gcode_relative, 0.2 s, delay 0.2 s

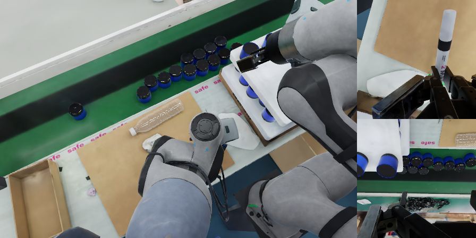R 348 -358 407, 49 0 -87, -3 100 -2, 88. L 274 -212 96, 12 -22 -97, 88 48 0, 13. Camera 74 23 970, 35 -19 -92, -48 -88 0

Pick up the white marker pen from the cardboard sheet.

T2 G91 G1 X2.5 Y-4.5 Z5.2 A1.4 B1.2 C8.0 S0.3
